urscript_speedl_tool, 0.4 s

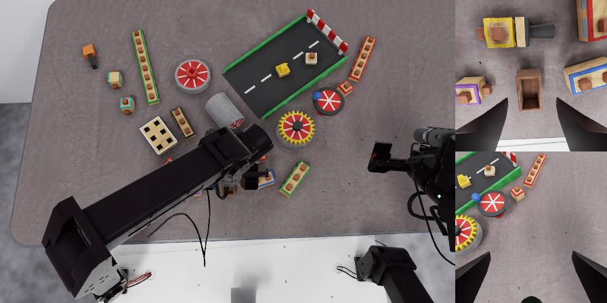R 358 574 187, 6 73 69, 100 0 -8, 92. L 4 693 137, 2 100 1, 100 -2 0, 54. Camera 765, 0 95 30, 100 0 0

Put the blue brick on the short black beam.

speedl(in_tool([0.000, 0.000, 0.000, 0.00, 0.00, 0.00]), a=5) # right
rq_move(0) # right
speedl(in_tool([0.002, -0.001, -0.001, 0.00, 0.00, 0.00]), a=5) # left
rq_move(107) # left
